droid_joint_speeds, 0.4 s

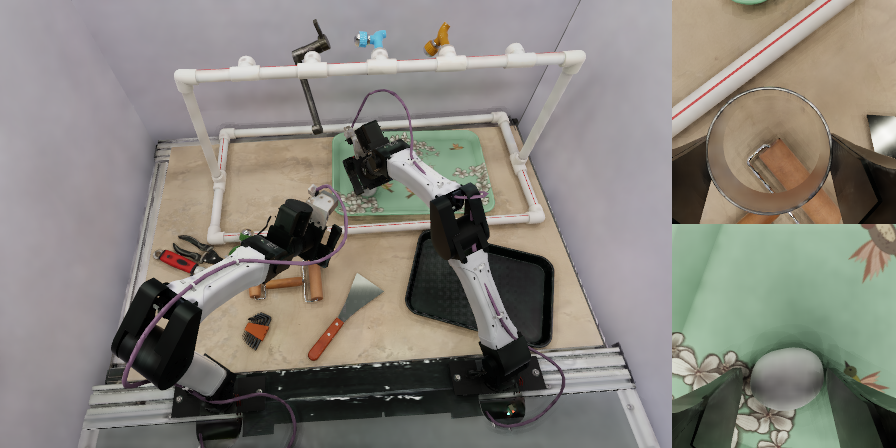R joints 24 144 126 -41 0 0, 532 -75 22, 46 19 -86, 39 -92 0, 61. L joints -36 86 51 -6 0 1, 321 73 102, 60 -43 -67, -59 -81 -1, 80. Camera -155 42 971, 51 -2 -86, -7 -100 -2

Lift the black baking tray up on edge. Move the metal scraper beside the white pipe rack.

[-0.01, -0.25, -0.14, -0.13, 0.00, 0.00, 0.32, 0.00, 0.01, 0.00, 0.00, -0.01, 0.01, 0.18]
